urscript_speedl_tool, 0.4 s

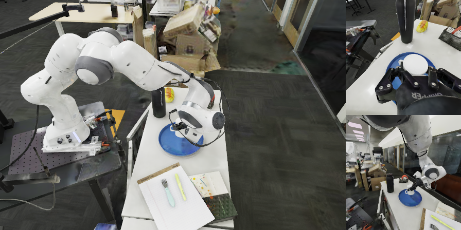R 42 824 808, -39 68 62, 88 8 47, 67. Camera 928, 0 68 73, 100 0 0

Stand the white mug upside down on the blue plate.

speedl(in_tool([-0.064, -0.021, 0.031, -0.02, 0.23, -0.06]), a=5)
rq_move(177)
